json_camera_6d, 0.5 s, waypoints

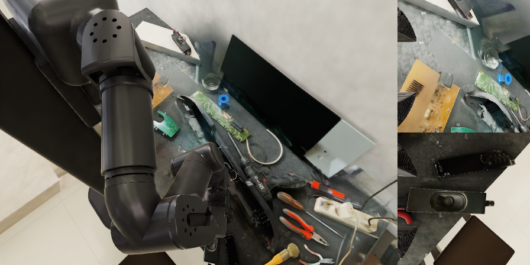R 51 304 835, -2 71 71, -100 -6 3, 67. L -299 -383 1081, 67 52 53, -31 84 -44, 68. Camera 957, 0 -46 -89
{"right": {"position": [0.051, 0.304, 0.835], "rotation": [-0.060, 0.703, -0.709, -0.998, -0.057, 0.029], "gripper": 0.067}, "left": {"position": [-0.299, -0.383, 1.081], "rotation": [0.673, -0.129, -0.728, -0.311, 0.844, -0.436], "gripper": 0.068}}

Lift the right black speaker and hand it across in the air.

{"right": {"position": [0.054, 0.345, 0.874], "rotation": [-0.105, 0.701, -0.706, -0.994, -0.099, 0.050], "gripper": 0.068}, "left": {"position": [-0.299, -0.383, 1.081], "rotation": [0.674, -0.128, -0.727, -0.310, 0.845, -0.436], "gripper": 0.068}}
